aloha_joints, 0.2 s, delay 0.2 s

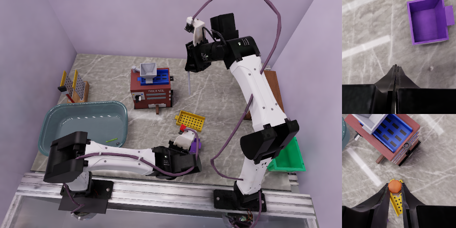R joints 21 110 125 -59 -26 -13, 413 -68 311, 45 65 -62, 76 -64 -12, 16. L joints -80 101 67 -33 -42 -51, 154 -51 83, 72 -18 -67, -31 -95 -8, 0. Camera -104 -37 849, 49 3 -87, 7 -100 1
[-1.402, 1.769, 1.178, -0.572, -0.741, -0.894, 0.00, 0.367, 1.916, 2.186, -1.034, -0.450, -0.235, 0.18]

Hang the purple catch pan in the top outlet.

[-1.465, 1.863, 1.259, -0.586, -0.915, -1.085, 0.00, 0.402, 1.996, 2.248, -0.760, -0.528, -0.244, 0.00]
